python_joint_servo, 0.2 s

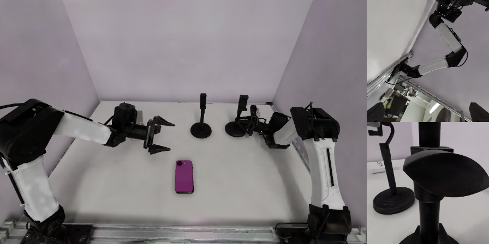R joints -3 144 73 71 -64 0, 522 -270 71, 47 88 0, 88 -47 -1, 16. L joints -29 104 51 32 61 -101, 299 63 170, -4 -98 -18, 49 -18 85, 94. Camera -175 8 661, 75 0 -66, 1 -100 1
right.servo_j([-0.044, 2.517, 1.270, 1.236, -1.120, -0.009])
right.gripper.move(0.016)
left.servo_j([-0.506, 1.818, 0.896, 0.553, 1.066, -1.771])
left.gripper.move(0.094)

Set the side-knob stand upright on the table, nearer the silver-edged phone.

right.gripper.move(0.005)
left.servo_j([-0.506, 1.818, 0.896, 0.554, 1.066, -1.771])
